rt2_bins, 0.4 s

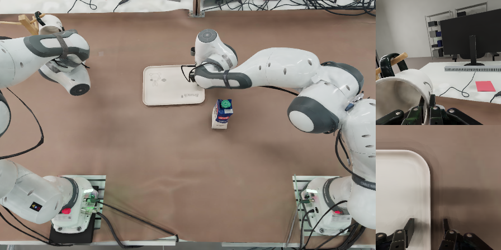R 538 -35 16, 0 0 -100, 4 -100 0, 44. L 656 571 260, 89 43 -16, 42 -90 -12, 6. Camera -38 29 1052, 32 1 -95, 0 -100 -1

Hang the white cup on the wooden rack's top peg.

0 128 128 128 128 128 128 122 128 128 128 128 128 128 136
